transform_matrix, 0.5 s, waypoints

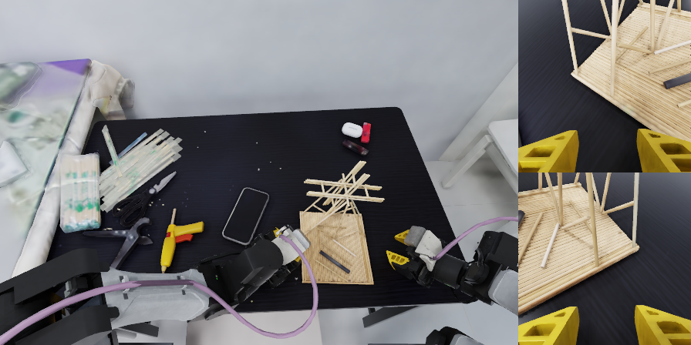R 229 -292 48, 61 64 -48, 78 -59 21, 37. L 232 -43 59, 61 -56 -56, -76 -61 -22, 39. Camera 1 -2 712, 55 3 -83, 1 -100 -3
right matrix: 0.147 0.782 0.606 0.229 0.499 -0.588 0.637 -0.292 0.854 0.209 -0.477 0.048; gripper: 0.037
left matrix: 0.215 -0.761 0.612 0.232 -0.557 -0.611 -0.563 -0.043 0.802 -0.220 -0.555 0.059; gripper: 0.039

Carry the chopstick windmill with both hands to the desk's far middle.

right matrix: 0.129 0.786 0.605 0.227 0.466 -0.586 0.663 -0.287 0.875 0.196 -0.442 0.053; gripper: 0.036
left matrix: 0.203 -0.761 0.616 0.232 -0.564 -0.605 -0.562 -0.044 0.800 -0.234 -0.552 0.058
